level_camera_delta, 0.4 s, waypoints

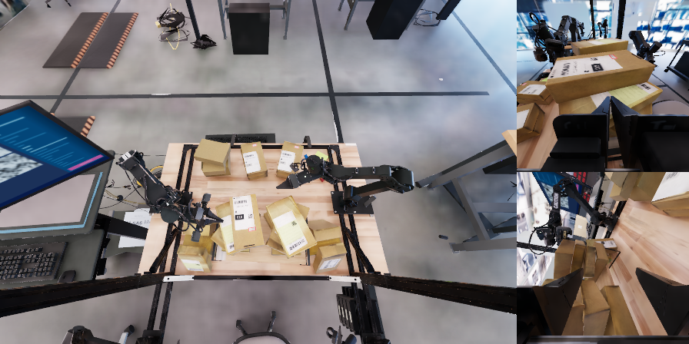R 94 822 314, -91 33 -26, 22 90 38, 80. L -154 755 146, 92 37 -13, -15 2 -99, 0. Camera 1051, -1 90 43, 100 1 0

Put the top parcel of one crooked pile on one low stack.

R419424444450462496500 L500500500
